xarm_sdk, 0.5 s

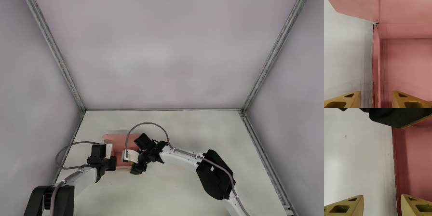R 299 185 59, -2 65 -76, 100 1 -3, 32. L 341 307 46, 60 1 -80, 1 -100 0, 25. Camera -73 42 861, 70 -2 -71, -1 -100 1
right.set_servo_cartesian([299.4, 184.7, 59.5, -178.1, -40.9, 89.1])
right.set_gripper_position(290)
left.set_servo_cartesian([340.9, 306.5, 45.6, 179.9, -36.8, 0.7])
left.set_gripper_position(233)

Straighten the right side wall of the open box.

right.set_servo_cartesian([311.1, 188.0, 62.5, -177.9, -40.7, 89.3])
right.set_gripper_position(281)
left.set_servo_cartesian([350.6, 306.6, 63.4, 180.0, -36.9, 0.7])
left.set_gripper_position(188)
